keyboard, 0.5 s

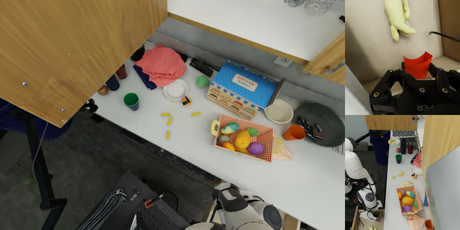R 271 922 -114, -10 99 -8, -71 -13 -69, 63. Camera 1053, 0 92 40, 100 0 0

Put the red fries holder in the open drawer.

> d1 f45 s2 q2 x13
